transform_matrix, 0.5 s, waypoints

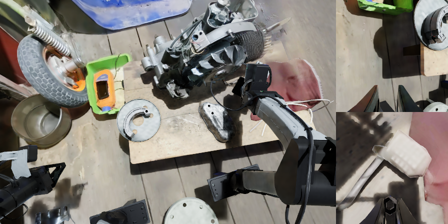R 343 -391 55, 42 -42 -80, -70 -71 0, 14. L 227 326 174, 40 -40 -83, -12 -92 38, 20. Camera 144 1 750, 26 -7 -96, -28 -96 0
right matrix: 0.574 -0.702 0.422 0.343 -0.561 -0.712 -0.421 -0.391 0.596 0.004 -0.803 0.055; gripper: 0.014
left matrix: 0.909 -0.122 0.399 0.227 0.051 -0.917 -0.396 0.326 0.414 0.380 -0.827 0.174; gripper: 0.020

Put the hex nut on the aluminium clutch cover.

right matrix: 0.560 -0.701 0.443 0.344 -0.554 -0.713 -0.429 -0.391 0.617 -0.005 -0.787 0.065; gripper: 0.009
left matrix: 0.910 -0.125 0.396 0.228 0.047 -0.917 -0.397 0.326 0.412 0.379 -0.828 0.173
